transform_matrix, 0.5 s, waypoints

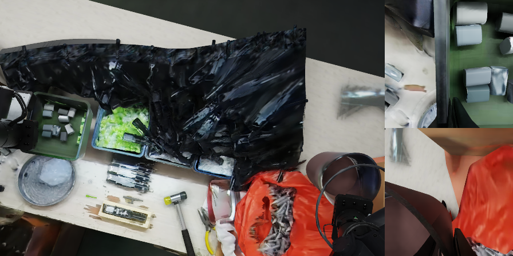R 439 -575 231, 50 -40 -77, -87 -21 -45, 14. L 461 198 114, 28 -8 -96, 10 -99 11, 3. Camera 348 -131 890, 27 -8 -96, 19 -97 13
right matrix: -0.020 -0.867 0.497 0.439 -0.892 -0.209 -0.401 -0.575 0.451 -0.452 -0.770 0.231; gripper: 0.014
left matrix: 0.955 0.097 0.279 0.461 0.125 -0.989 -0.083 0.198 0.267 0.115 -0.957 0.114; gripper: 0.003

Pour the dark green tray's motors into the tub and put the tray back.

right matrix: -0.017 -0.873 0.488 0.438 -0.895 -0.205 -0.397 -0.576 0.446 -0.443 -0.777 0.226; gripper: 0.008
left matrix: 0.957 0.097 0.273 0.463 0.124 -0.989 -0.084 0.198 0.262 0.114 -0.958 0.113; gripper: 0.000
